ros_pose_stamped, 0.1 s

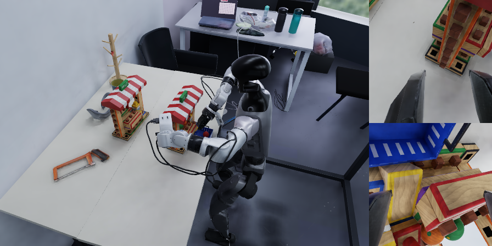R 228 -13 84, 45 51 -73, -27 86 44, 70. L 304 192 206, 26 -73 -64, -92 -39 6, 32. Camera 13 864 972, 23 -68 -70, -95 -31 0
right_pose: {position: {x: 0.2280, y: -0.0127, z: 0.0845}, orientation: {x: -0.071, y: 0.927, z: 0.256, w: 0.263}}
right_gripper: {position: 0.0697}
left_pose: {position: {x: 0.3036, y: 0.1915, z: 0.2064}, orientation: {x: 0.761, y: -0.490, z: 0.338, w: 0.259}}
left_gripper: {position: 0.0319}

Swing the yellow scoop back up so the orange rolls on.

right_pose: {position: {x: 0.2279, y: -0.0126, z: 0.0845}, orientation: {x: -0.072, y: 0.927, z: 0.256, w: 0.263}}
right_gripper: {position: 0.0699}
left_pose: {position: {x: 0.3036, y: 0.1914, z: 0.2064}, orientation: {x: 0.760, y: -0.490, z: 0.338, w: 0.259}}
